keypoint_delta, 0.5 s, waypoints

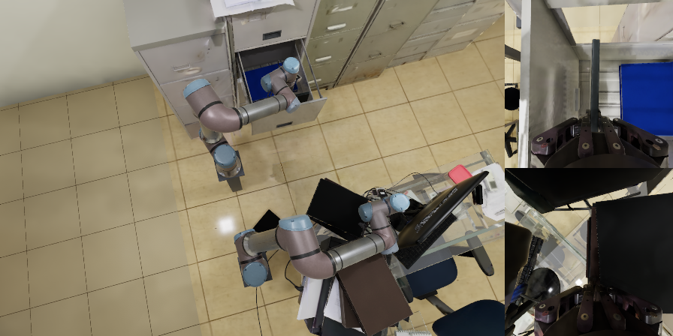R 643 1399 103, 8 100 -5, -87 9 49, 1. L 185 1382 748, 1 100 -4, -24 4 97, 16. Camera 2306, 0 97 24, 100 0 0

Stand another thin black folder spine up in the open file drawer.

R505499499496501501504500497 L500504500504500483496501514
